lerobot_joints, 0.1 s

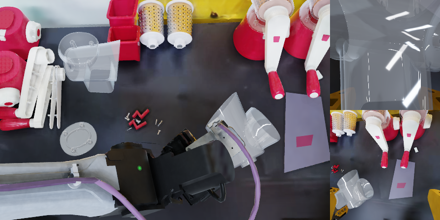R joints -10 72 93 -84 -21 -7, 252 -297 321, 48 27 -83, 10 -96 -26, 93. L joints -76 95 56 -17 -17 -16, 143 -66 93, 41 -45 -79, -79 -60 -7, 60. Camera -14 4 726, 37 0 -93, 1 -100 0
{"right_j1.pos": -10.3, "right_j2.pos": 71.6, "right_j3.pos": 92.5, "right_j4.pos": -84.1, "right_j5.pos": -20.6, "right_j6.pos": -7.2, "right_grip.pos": 100, "left_j1.pos": -76.1, "left_j2.pos": 94.9, "left_j3.pos": 55.6, "left_j4.pos": -16.6, "left_j5.pos": -17.1, "left_j6.pos": -16.5, "left_grip.pos": 64}

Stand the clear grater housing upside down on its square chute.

{"right_j1.pos": -7.7, "right_j2.pos": 67.7, "right_j3.pos": 88.1, "right_j4.pos": -85.2, "right_j5.pos": -30.6, "right_j6.pos": -3.2, "right_grip.pos": 100, "left_j1.pos": -71.8, "left_j2.pos": 84.5, "left_j3.pos": 50.4, "left_j4.pos": -16.7, "left_j5.pos": -11.8, "left_j6.pos": -5.5, "left_grip.pos": 47}
